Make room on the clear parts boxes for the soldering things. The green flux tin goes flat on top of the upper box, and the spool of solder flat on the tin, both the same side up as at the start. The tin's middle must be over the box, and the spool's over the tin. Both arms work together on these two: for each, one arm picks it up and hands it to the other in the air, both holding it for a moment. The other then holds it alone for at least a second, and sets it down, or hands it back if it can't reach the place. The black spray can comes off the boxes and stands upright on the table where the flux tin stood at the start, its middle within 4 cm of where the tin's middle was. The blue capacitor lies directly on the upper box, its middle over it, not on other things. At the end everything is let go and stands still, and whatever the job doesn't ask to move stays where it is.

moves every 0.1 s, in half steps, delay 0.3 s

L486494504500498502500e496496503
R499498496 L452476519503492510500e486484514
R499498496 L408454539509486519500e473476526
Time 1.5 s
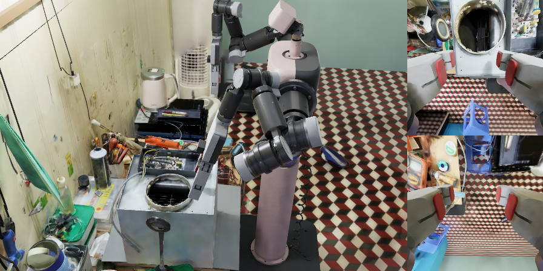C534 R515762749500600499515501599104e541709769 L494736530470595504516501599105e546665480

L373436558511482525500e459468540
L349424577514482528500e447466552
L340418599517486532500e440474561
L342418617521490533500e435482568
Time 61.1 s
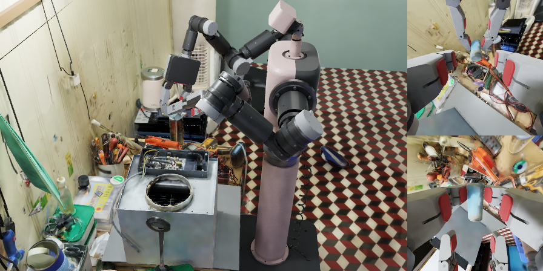C534 R462758677473592471584537539037e530706718 L473747661445562556583537540104e516656550

L489514510e498514514
L500504502
hold
hold
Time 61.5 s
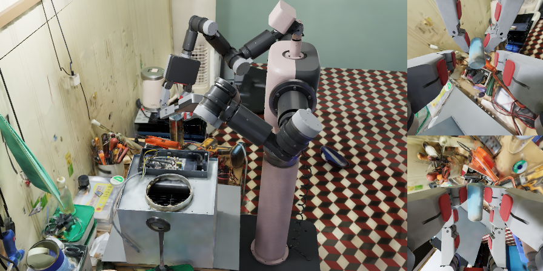C534 R462758677473592471584537539037e530706718 L467755667445563555583538540104e514663557

hold
hold
L500502502500500500460
L500502502500500500460
L500502502500500500470
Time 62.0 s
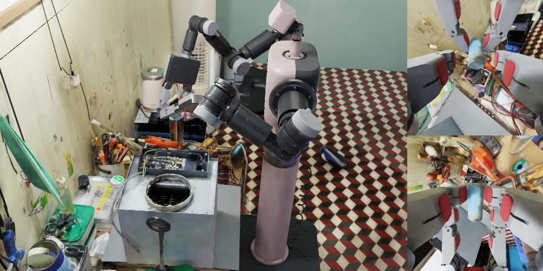C534 R462758677473592471584537539037e530706718 L467755667445563555583538540104e514663557

L500502502500500500469
hold
hold
hold
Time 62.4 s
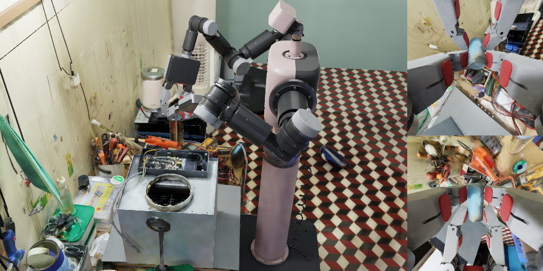C534 R462758676473592470584537539036e530706718 L467755667445563555583538541035e514663557

L498502502
hold
hold
hold
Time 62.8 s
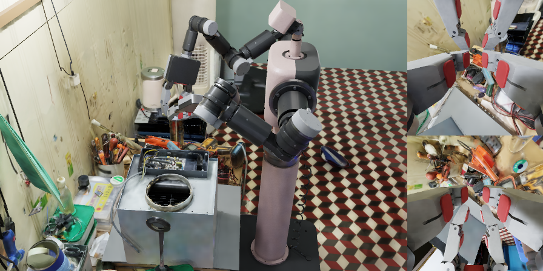C534 R462758677473592470584537539037e530706718 L467755668445563555583538540035e514663558

hold
hold
hold
hold
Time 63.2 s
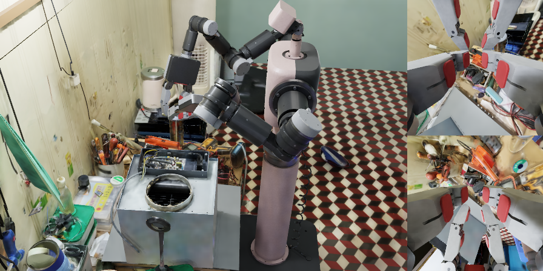C534 R462758677473592470584537539037e530706718 L467755668445563555583538540035e514664558

hold
hold
R500500500500500500540 L500500500500500500534
R500498500500500500540 L500500500500500500534
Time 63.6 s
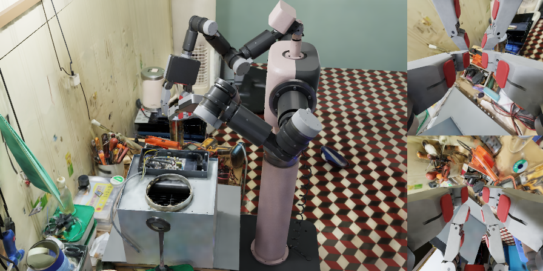C534 R462758677473592470584537539037e530706718 L467755668445563555583538540035e514664558

R501492504500500500540 L500500500500500500511
R503488508500500500531e492492529
R503484510500500500510e491488536
R500484514
